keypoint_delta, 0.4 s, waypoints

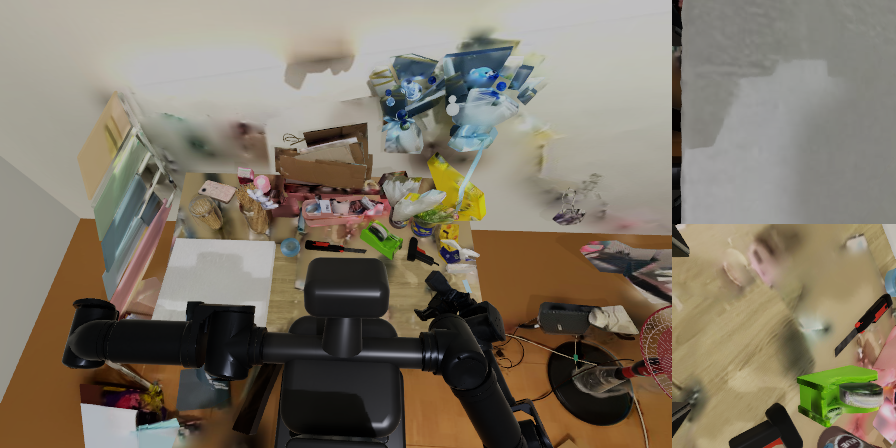R 278 1203 365, -43 82 39, 68 0 74, 107. L -469 1314 258, 1 97 26, 100 0 -3, 106. Camera 1318, -1 88 48, 100 2 0

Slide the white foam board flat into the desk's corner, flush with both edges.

R500500500500500500500500500 L500500510505499500496499503
